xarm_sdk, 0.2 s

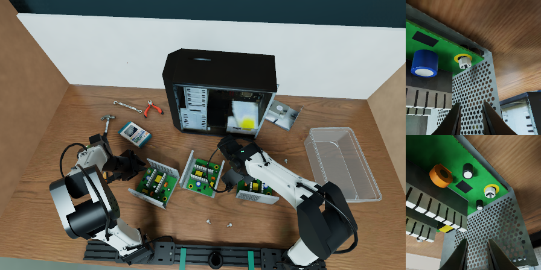R 305 -106 90, 27 -28 -92, 76 65 3, 16. L 300 309 72, 26 -53 -81, 92 39 4, 17. Camera 6 48 870, 50 3 -87, 6 -100 0
right.set_servo_cartesian([304.8, -106.0, 89.7, 178.1, 23.0, 129.7])
right.set_gripper_position(150)
left.set_servo_cartesian([300.4, 308.5, 71.6, 177.1, 35.8, 111.4])
left.set_gripper_position(161)

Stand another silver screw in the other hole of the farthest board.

right.set_servo_cartesian([297.4, -121.4, 155.3, 171.5, 15.1, 103.2])
right.set_gripper_position(144)
left.set_servo_cartesian([287.0, 285.3, 120.0, 174.8, 34.8, 107.3])
left.set_gripper_position(148)
